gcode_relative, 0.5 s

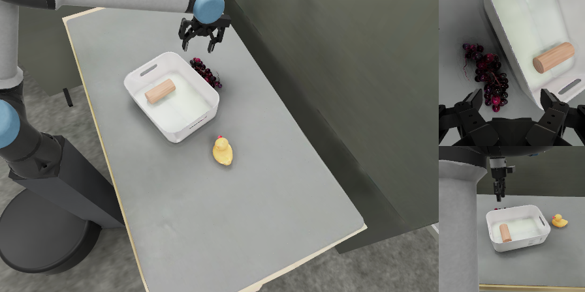R 523 307 134, -29 -19 -94, -93 -18 32, 78. Camera 545 -424 858, 3 45 -89, 100 -6 0

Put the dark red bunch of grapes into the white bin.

G91 G1 X5.8 Y3.4 Z-25.2 A2.2 B3.0 C7.9 S78.0
